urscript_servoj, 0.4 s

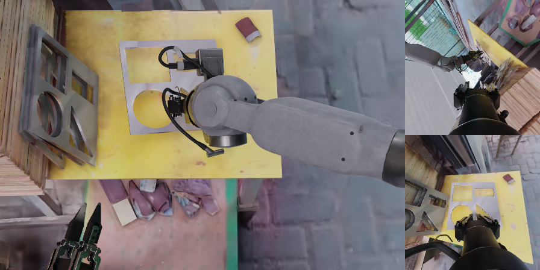R joints 12 61 -71 85 130 -18 43, 574 -4 60, 39 26 -88, 13 -97 -22, 14. L joints 115 -62 -19 -129 124 21 -8, 328 135 234, 96 -28 0, 20 67 -71, 40. Camera 134 -30 1069, 35 -2 -94, -4 -100 0
servoj([0.2028, 1.0617, -1.2321, 1.4911, 2.2646, -0.3154, 0.7551]) # right
rq_move(216) # right
servoj([2.0145, -1.0896, -0.3242, -2.2556, 2.1711, 0.3728, -0.1481]) # left
rq_move(139) # left

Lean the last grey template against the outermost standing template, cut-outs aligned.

servoj([0.0924, 0.9944, -1.1059, 1.5546, 2.2780, -0.2447, 0.5914]) # right
rq_move(255) # right
rq_move(138) # left
